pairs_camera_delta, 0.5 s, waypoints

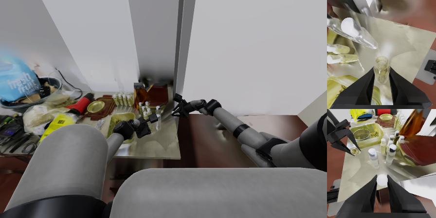R 62 25 754, -76 31 57, 22 -70 68, 24. L -90 128 731, 39 36 85, 41 76 -51, 33. Base. Camera 706, 0 -69 -72

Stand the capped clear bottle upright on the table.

R: position x=-1 y=+0 z=+0 rotation rx=+0.0 ry=+0.0 rz=+0.0 grip=-4 | L: position x=-9 y=-28 z=+3 rotation rx=+7.2 ry=+7.8 rz=-15.6 grip=-11 | base forward=+0 left=+0 turn_left=+0.0
